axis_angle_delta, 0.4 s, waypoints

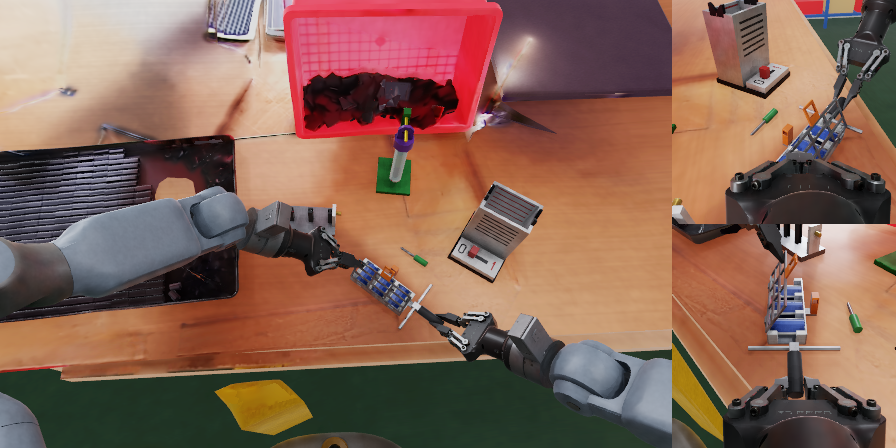R 359 -215 12, 47 53 -70, 75 -66 0, 17. L 462 -71 61, -10 -81 -58, -99 12 0, 0. Camera 155 0 901, 43 -3 -90, -5 -100 1

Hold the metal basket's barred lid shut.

right position: 0.0 0.0 0.0; rotation: 0.68 0.25 -0.69 0.1; gripper: 0.0
left position: 1.2 -0.7 -1.9; rotation: -0.11 -0.32 0.94 0.5
